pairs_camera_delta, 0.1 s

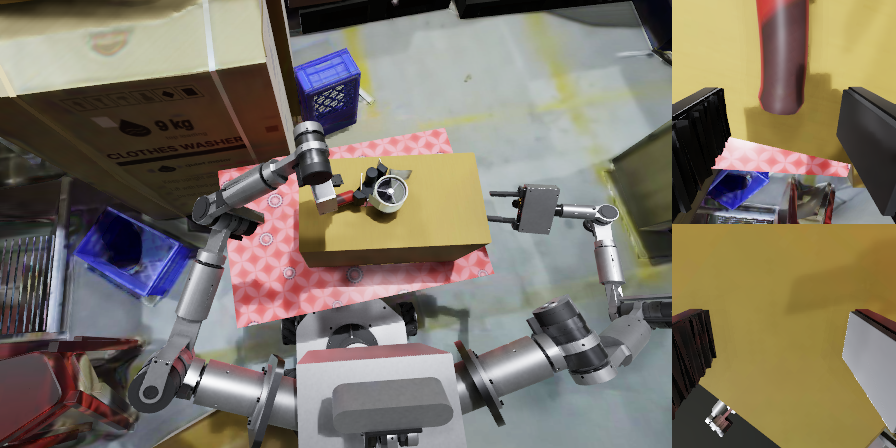R 489 -55 976, -95 -9 30, 4 92 39, 72. L -35 -67 807, 4 28 96, 30 91 -28, 59. Camera 1116, 0 -28 -96

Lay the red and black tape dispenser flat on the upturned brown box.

R: position x=+0 y=+0 z=+0 grip=+1 | L: position x=-10 y=+0 z=-10 rotation rx=+0.1 ry=+0.0 rz=+0.0 grip=-1
